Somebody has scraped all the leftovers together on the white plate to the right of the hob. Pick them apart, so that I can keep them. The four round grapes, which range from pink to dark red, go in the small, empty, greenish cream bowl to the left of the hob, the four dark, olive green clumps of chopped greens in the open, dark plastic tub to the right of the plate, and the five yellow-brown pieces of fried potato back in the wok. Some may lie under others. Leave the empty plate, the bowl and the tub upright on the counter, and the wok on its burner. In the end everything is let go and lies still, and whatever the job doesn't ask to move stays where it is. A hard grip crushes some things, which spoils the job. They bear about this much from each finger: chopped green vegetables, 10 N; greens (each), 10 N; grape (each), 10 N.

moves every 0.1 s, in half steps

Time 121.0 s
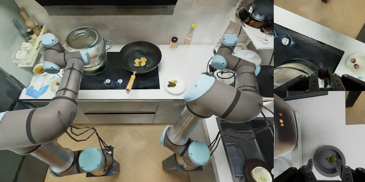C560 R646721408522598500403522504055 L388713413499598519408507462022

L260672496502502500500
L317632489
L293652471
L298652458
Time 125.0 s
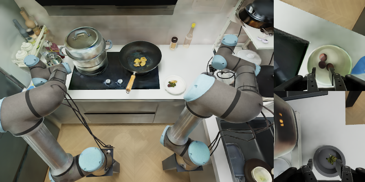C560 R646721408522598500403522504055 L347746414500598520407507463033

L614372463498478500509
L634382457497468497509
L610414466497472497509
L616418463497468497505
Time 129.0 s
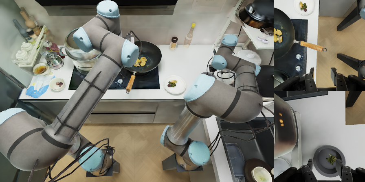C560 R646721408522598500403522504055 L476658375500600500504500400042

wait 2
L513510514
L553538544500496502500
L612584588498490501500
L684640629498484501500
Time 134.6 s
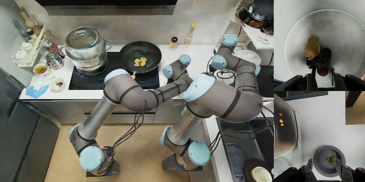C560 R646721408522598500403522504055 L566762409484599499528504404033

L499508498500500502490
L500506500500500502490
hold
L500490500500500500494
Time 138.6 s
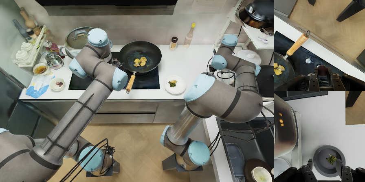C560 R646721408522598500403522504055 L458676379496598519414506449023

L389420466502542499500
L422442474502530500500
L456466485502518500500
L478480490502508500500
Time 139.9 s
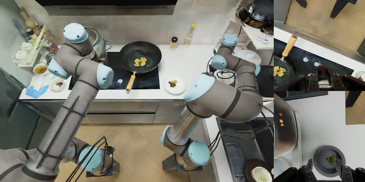C560 R646721408522598500403522504055 L446667375499598521408507462023

L476528546
L442558591498500500500
L393598640496502499500
L329642680
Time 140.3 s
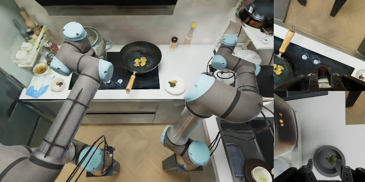C560 R646721408522598500403522504055 L441673384499598520408507462023

L349624650
L292660656
L335624609
L272664612
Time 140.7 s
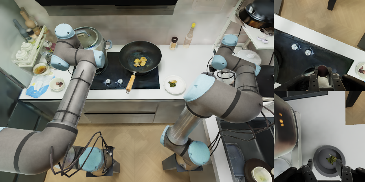C560 R646721408522598500403522504055 L420690403499598519407507463023

L320628579
L253674574
L305636548
L246680533
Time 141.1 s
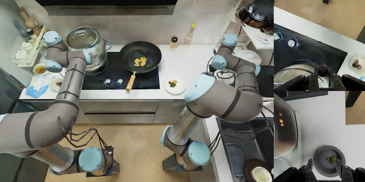C560 R646721408522598500403522504055 L395708412500598519407507463023

L302640516
L257672497
L315632491
L291652470502500500500
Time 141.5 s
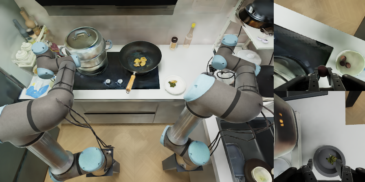C560 R646721408522598500403522504055 L369726413500598519407507463023

L296652457
L341620460
L371598462
L420564474
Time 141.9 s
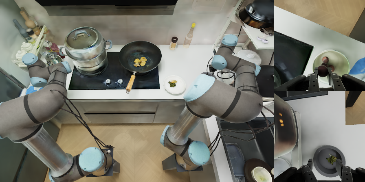C560 R646721408522598500403522504055 L349741409499598520407507463023

L451538483
L473522491
L487512495
L493506496
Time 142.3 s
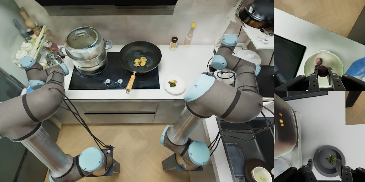C560 R646721408522598500403522504055 L344745408499598520407507463023

L495504497
L497502497
hold
hold
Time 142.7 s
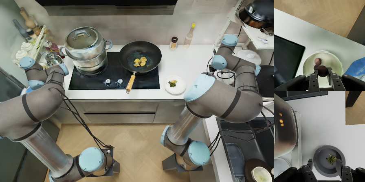C560 R646721408522598500403522504055 L344745407499598520407507463023

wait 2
L500512502
L496524501
L494536500
L492542500
L490546500
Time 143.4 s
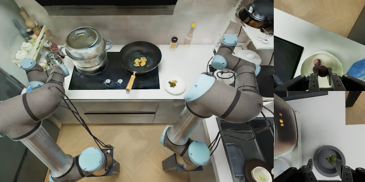C560 R646721408522598500403522504055 L343749407499598520407507463023

L489548501
L487548501
L487548501
L492538500
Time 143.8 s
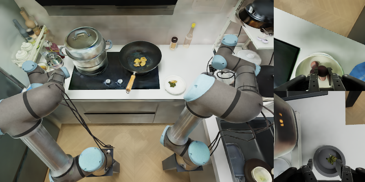C560 R646721408522598500403522504055 L342754408499598520407507463023

L494532500
L498528501
L500522502502500500511
L500518502502500500511
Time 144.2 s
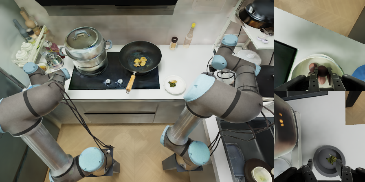C560 R646721408522598500403522504055 L341758408499598520407507463023

L500510502502500500511
L500502500500500500511
L500454490500500500506
L501408480
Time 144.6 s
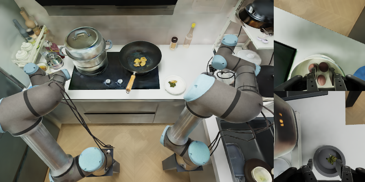C560 R646721408522598500403522504055 L341758407499598521407507463034

L505372464
L506348450
L511344433
L515346417
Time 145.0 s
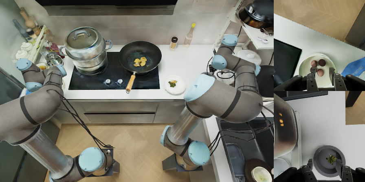C560 R646721408522598500403522504055 L342741402499598521407507463034

L517352405
L519356398
L516392419
L512426443
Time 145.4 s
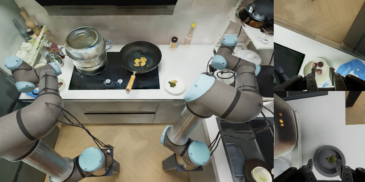C560 R646721408522598500403522504055 L344725391499598521407507463034

L508458467
L504478483
L502488492
L501494496
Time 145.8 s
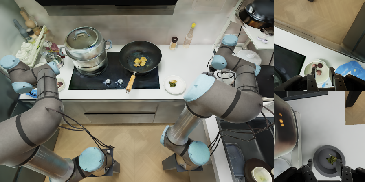C560 R646721408522598500403522504055 L344721388499598521407507463034

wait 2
L500504502
L499504504
L499504504
L499504504
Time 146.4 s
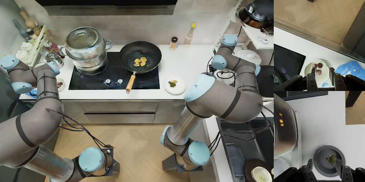C560 R646721408522598500403522504055 L344721388499598521407507463034

hold
hold
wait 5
R461518515501496502500
R359564545503490513500
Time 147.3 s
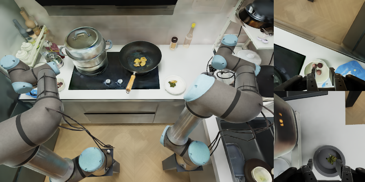C560 R644722408522598501402522503055 L344721388499598521407507463034

R223622567502482525500
R242614559502484525500
R294590541500488518500
R236610525496486524500
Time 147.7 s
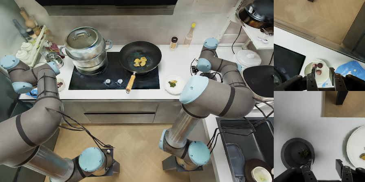C560 R617734415513599503401513497055 L344721388499598521407507463034

R297584511498490518500
R235608498494486523500
R294582490495488519500
R308576483494490517500
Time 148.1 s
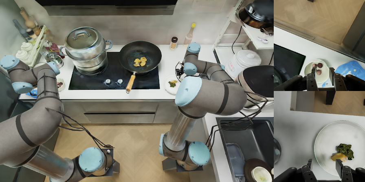C560 R589745416504600502400504492055 L344721388499598521407507463034

R368552483495492511500
R415534487496496507500
R452520492
R476512496
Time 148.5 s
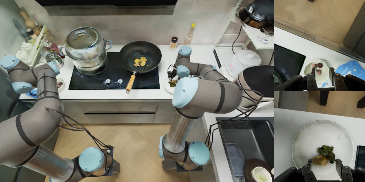C560 R577750415501600500401501490055 L344721388499598521407507463034

R488506497
R494504499
R496502499
hold
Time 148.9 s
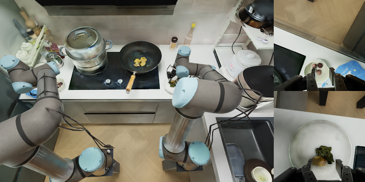C560 R575751415500600500401500490055 L344721388499598521407507463034

hold
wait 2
R505506505506514500505
R510510509513528499505
R513516514519542499505
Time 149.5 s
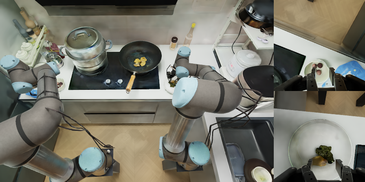C560 R575751415500600502400500494056 L344721388499598521407507463034

R515518516521550497505
R515518516524556496500
R515518516526558496500
R513520516526560496500
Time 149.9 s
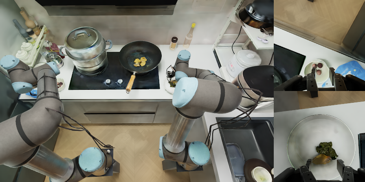C560 R577754417503599511401501517061 L344721388499598521407507463034

R511522513526560496500
R507526512519544497500
R506528510513530499500
R504526507506518500500
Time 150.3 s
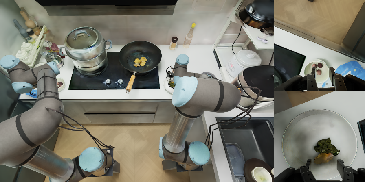C560 R578757418507598518407500536061 L344721388499598521407507463034

R505522505504508499500
R503522505
R503520503
R503518503
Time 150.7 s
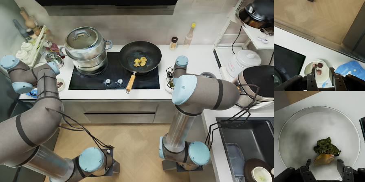C560 R578759419508598519408500538061 L344721388499598521407507463034

R501518502
R501516502
R501514502
R501512502
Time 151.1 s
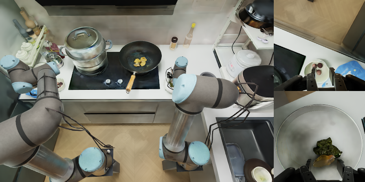C560 R579761419508598520408500538061 L344721388499598521407507463034

R501512502
R502510500
R502510500
R502508500
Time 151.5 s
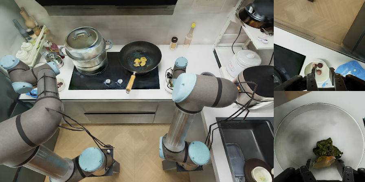C560 R579763420508598520408500538061 L344721388499598521407507463034

R500508498
R500506498
R499506496
R500504494
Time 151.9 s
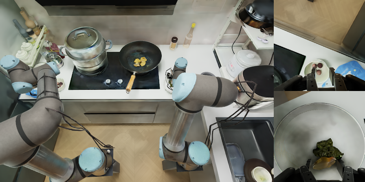C560 R579764419508598520408500538061 L344721388499598521407507463034

R500504494
R498504493
R498504493
R497504495
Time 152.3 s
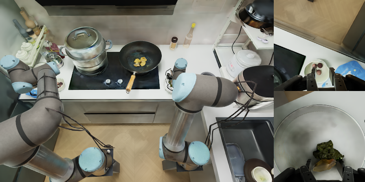C560 R578764418508598519408500538061 L344721388499598521407507463034

R499502496
hold
R500502498
hold
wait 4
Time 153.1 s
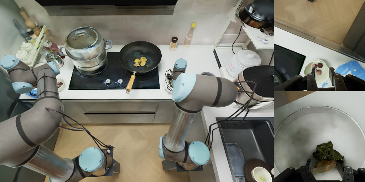C560 R578765418508598520408500538061 L344721388499598521407507463034

R500500500500500500476
R500500500500500500476
R500498500500500500476
hold
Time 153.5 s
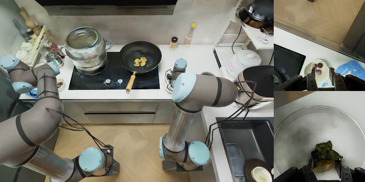C560 R578765418508598520408500538049 L344721388499598521407507463034

R500496500498500500484
R500496502498500500491
R498486500500500500492
R497476497500500500492
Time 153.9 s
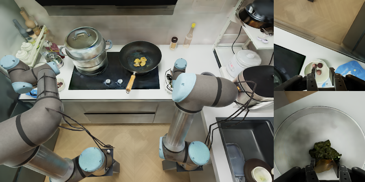C560 R578764418508598519408500538044 L344721388499598521407507463034

R498460500
R498448500
R481414510498492501490
R462384519495484503490
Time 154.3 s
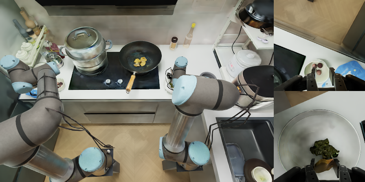C560 R577759418508598518407500537044 L344721388499598521407507463034

R438362532493476502490
R418350541493472502490
R432382534495478503490
R420382540495476503490
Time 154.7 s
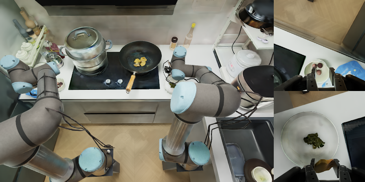C560 R570743422505599516404500528044 L344721388499598521407507463034

R413382542493474502490
R401374549493472502490
R389364555493470502490
R413394544493476502490
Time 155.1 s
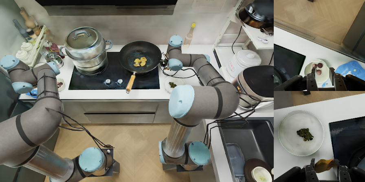C560 R559729427503599514402500517044 L344721388499598521407507463034

R408394545493474502490
R404394546493474502490
R423416536495480503490
R444438527496486501490
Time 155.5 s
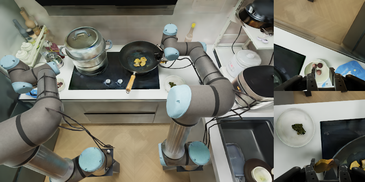C560 R548717432500599511400500507044 L344721388499598521407507463034

R467464516498492501490
R484480508
R491490504
R495494503
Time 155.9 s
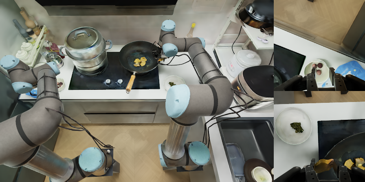C560 R545714434500599510400499505044 L344721388499598521407507463034

R498498501
hold
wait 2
R492516516500494500490
R470552554502478499490
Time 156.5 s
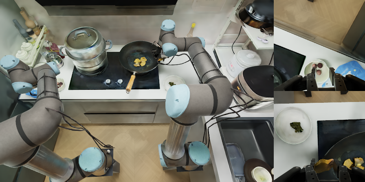C560 R544714435500599510400499504044 L344721388499598521407507463034

R438604600503458495490
R408650636506440493490
R391678646506434491490
R412646614506446493490
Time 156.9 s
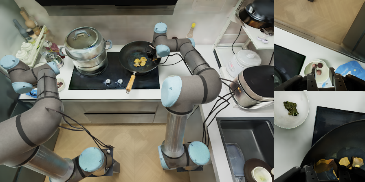C560 R535729449499599512401501483044 L344721388499598521407507463034

R427622587505458495490
R454580552503474497490
R474548531502484499490
R485526517500492498490
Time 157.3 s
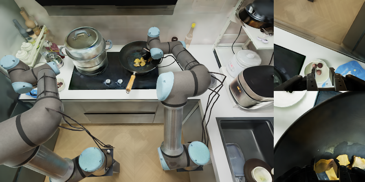C560 R528740456499599513405503470044 L344721388499598521407507463034

R494512509
R497506503
hold
hold
